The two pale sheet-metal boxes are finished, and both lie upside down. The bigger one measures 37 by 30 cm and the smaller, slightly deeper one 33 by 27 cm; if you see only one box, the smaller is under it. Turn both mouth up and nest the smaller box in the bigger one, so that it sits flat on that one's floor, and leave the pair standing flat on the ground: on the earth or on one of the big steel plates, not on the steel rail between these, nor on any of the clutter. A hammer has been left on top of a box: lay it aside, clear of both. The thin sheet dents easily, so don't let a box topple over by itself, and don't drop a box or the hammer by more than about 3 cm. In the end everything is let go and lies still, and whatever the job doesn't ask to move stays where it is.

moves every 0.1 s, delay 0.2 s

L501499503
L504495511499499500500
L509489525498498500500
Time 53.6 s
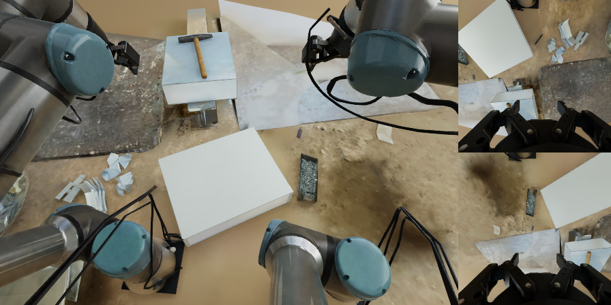C554 R560583369506588548401501511087 L431588380503589545400500506087

L516483542497497499500
L523479561495496499500
L529479580494494499500
L535483597493493499500
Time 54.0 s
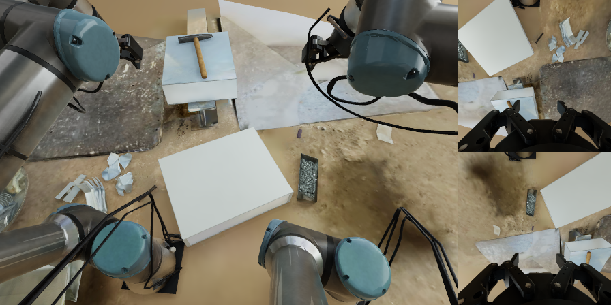C554 R560583369506588548401501511087 L433586385502590544400500505087

L541490613492492499500
L545501626492492499500
L535505600493493499500
L537516606493493499500
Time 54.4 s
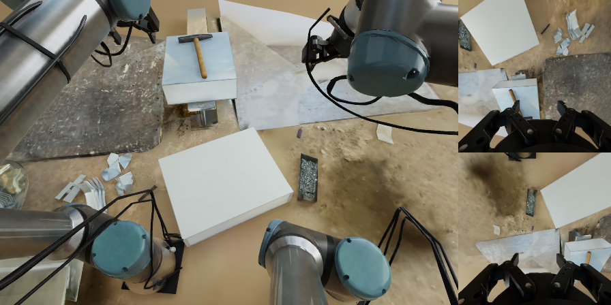C554 R560583369506588548401501511087 L441582407501592538400501500087

L538529610493493499500
L541543621492492499500
L532538596494493500500
L532549598493493500500
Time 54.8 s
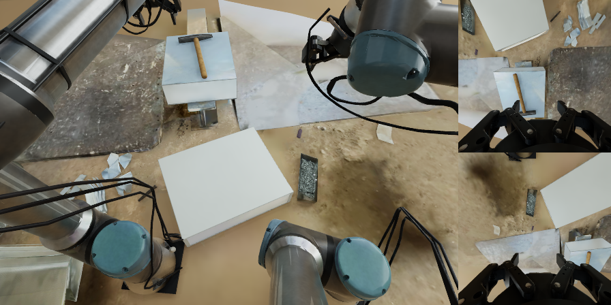C554 R560583369506588548401501511087 L451585433499595533400501494087

L531558595493493500500
L531568596493493500500
L529573592493493500500
L525573581494493500500
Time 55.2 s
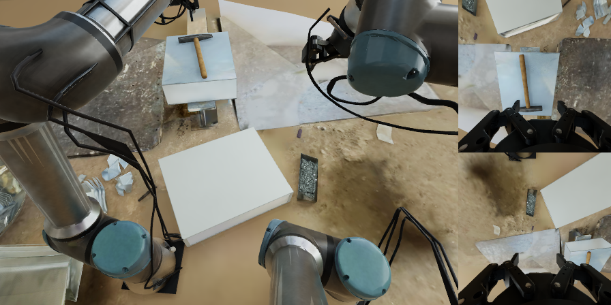C554 R560583369506588548401501511087 L459596457497596527401501488087

L520565566495494500500
L514550548497496500500
L509533531498497500500
L505520518
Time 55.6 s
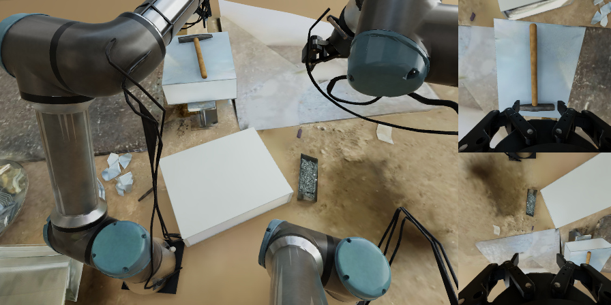C554 R560583369506588548401501511087 L466613477496598522402500482087

L503510509
L501505505
L500502502
hold
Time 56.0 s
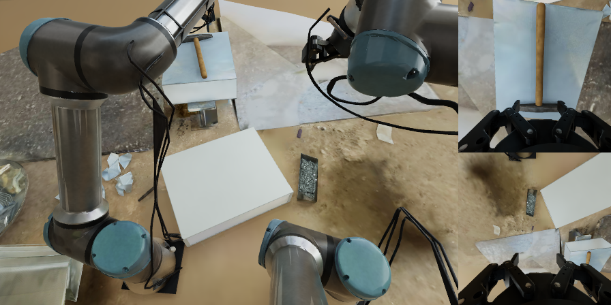C554 R560583369506588548401501511087 L468619483495598520402500480087

hold
hold
L500505500500500500470
L499508500500500500470
L499511500500500500470
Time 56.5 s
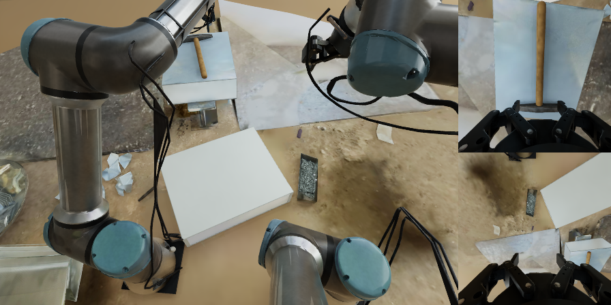C554 R560583369506588548401501511087 L468619483495598520402499480087

L499513499
L499513499500500500480
L499512498500500500494
L499511498
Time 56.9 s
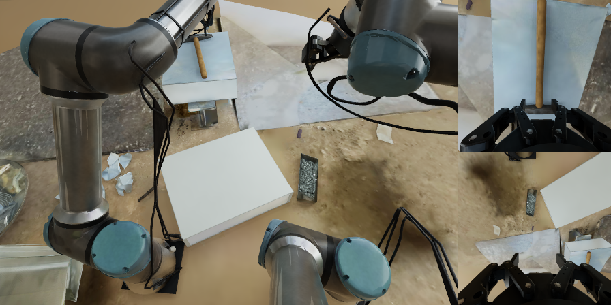C554 R560583369506588548401501511087 L468621483495598520402499480060

L499509498
L499508499
L499507499
L499506499
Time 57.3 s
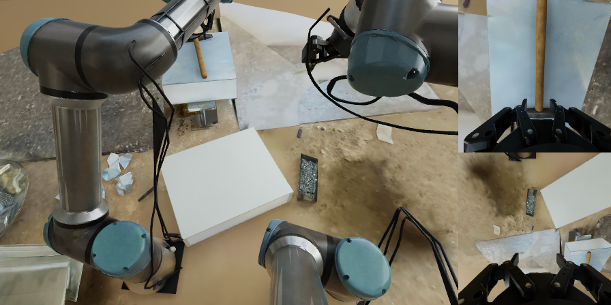C554 R560583369506588548401501511087 L467624483495598520402499480057

L499505499
L499505499
L499504499
L499504499
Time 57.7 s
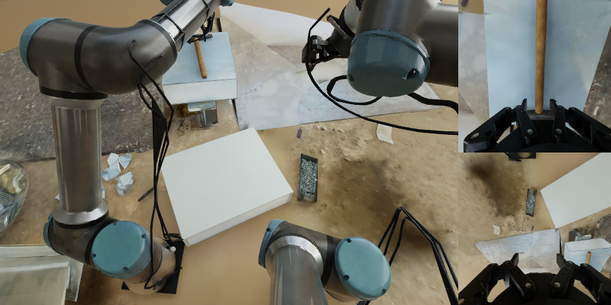C554 R560583369506588548401501511087 L467626483495598520402499480058

L500503499
L500503499
L500503499
L500503499
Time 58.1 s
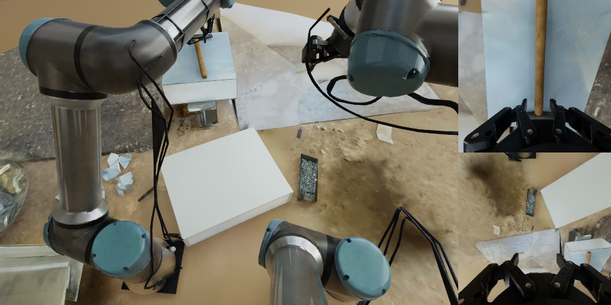C554 R560583369506588548401501511087 L467627483495598520402499480058

L500503499
L500503499
L499503499
L499503499
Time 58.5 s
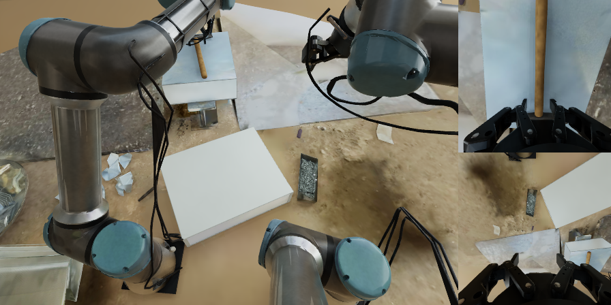C554 R560583369506588548401501511087 L467628483495598520402499480058

L499502500
hold
hold
hold
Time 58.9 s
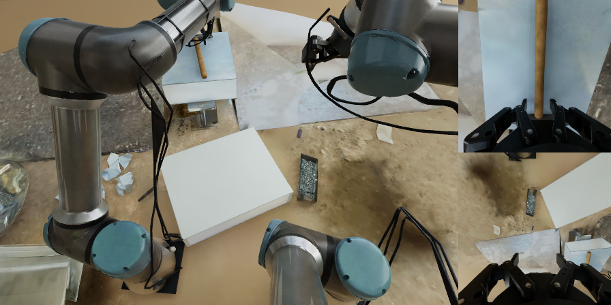C554 R560583369506588548401501511087 L467629483495598520402499480058

hold
L500500499500501500460
L500500499500501500460
L500500499500500500460
hold
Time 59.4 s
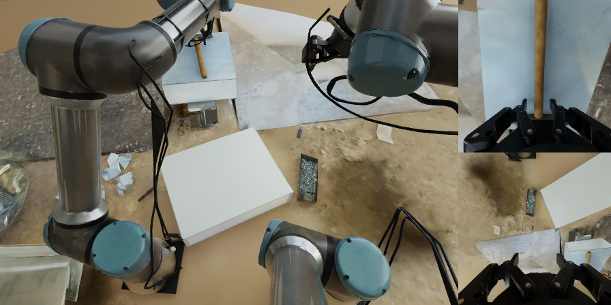C554 R560583369506588548401501511087 L467630483495598520402499480058

L500499500500500499460
L500499500500500499466
L501499500500500500478
L501499500500500500478
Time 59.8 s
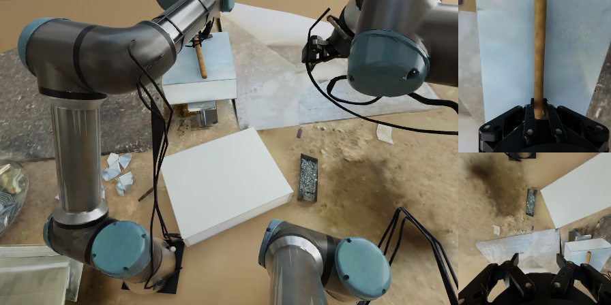C554 R560583369506588548401501511087 L467630482496598520402500481022

L501499500500500500478
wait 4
L500490500
L500481500
L500470500
L500463500
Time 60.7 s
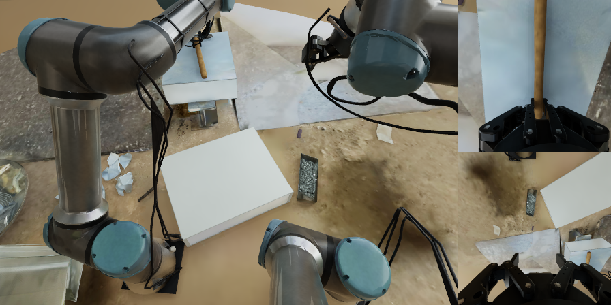C554 R560583369506588548401501511087 L467629482496598520402500480022

L500468500
L500476500
L500485500
L500491500
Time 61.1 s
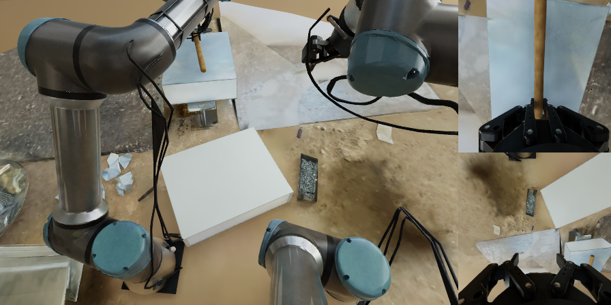C554 R560583369506588548401501511087 L467622482496598520402500480022

L500495500
L500497500
L500498500
L500500500
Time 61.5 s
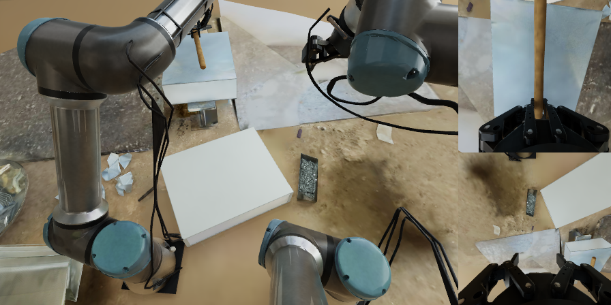C554 R560583369506588548401501511087 L467620482496598520402500480022

L500500500
L500501500
L500501500
L495501499
L489501497500499500490
L484501495
L484503495500498500490
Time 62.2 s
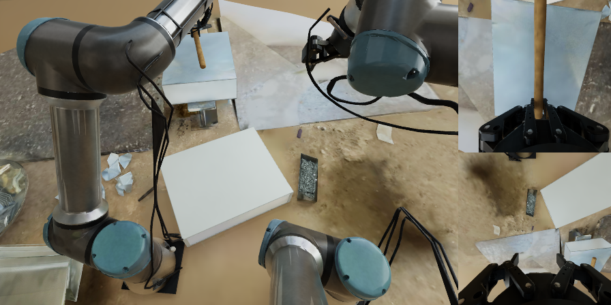C554 R560583369506588548401501511087 L467619482496598520402500480022

L482503494
L481503493501498500490
L479503492501497500490
L477503492
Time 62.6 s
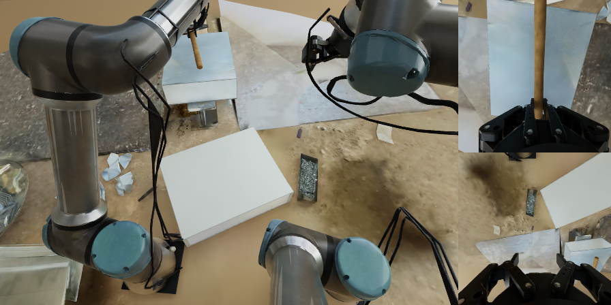C554 R560583369506588548401501511087 L463619481496598520402500479022

L476503492
L476503492500497500490
L475502492
L479502493
